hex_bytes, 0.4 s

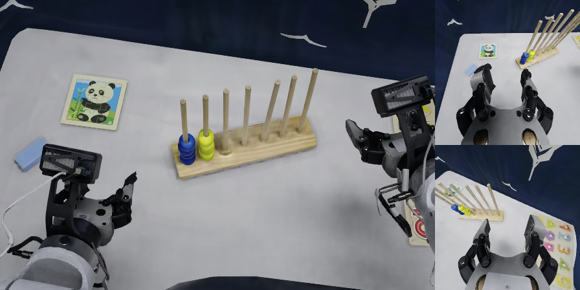R 233 771 384, -29 47 83, 94 0 33, 79. L -158 786 295, 16 47 87, 98 0 -18, 58. Camera 988, 0 92 40, 100 0 0

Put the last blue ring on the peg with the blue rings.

done
